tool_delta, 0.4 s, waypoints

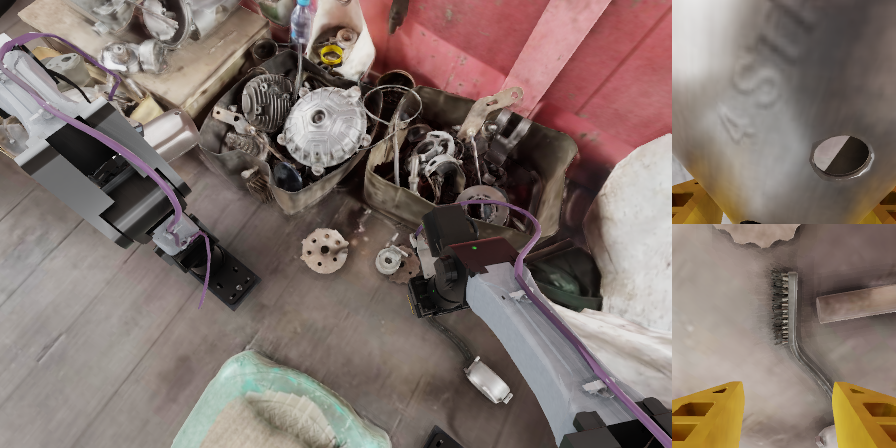R 174 677 134, 2 100 2, 97 -2 23, 39. L -401 579 324, 0 100 -9, 91 -4 -42, 54. Camera 772, 0 92 39, 100 0 0

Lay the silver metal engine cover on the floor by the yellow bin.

R494494517502496498499 L465475535503496493461
